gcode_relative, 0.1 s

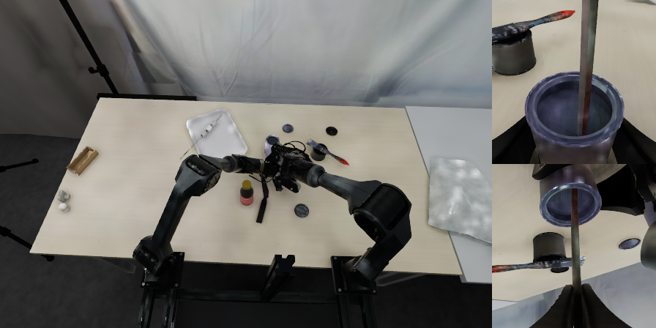R 362 -137 146, 62 -29 -73, 52 85 11, 6. L 365 -130 28, 12 -94 -33, -99 -13 1, 57. Camera -148 30 931, 52 2 -86, 4 -100 0

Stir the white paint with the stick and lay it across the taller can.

T1 G91 G1 X-0.2 Y-2.8 Z2.1 A-1.6 B0.1 C0.2 S0.0
T2 G91 G1 X0.0 Y0.0 Z0.0 A0.0 B0.0 C0.0 S15.8
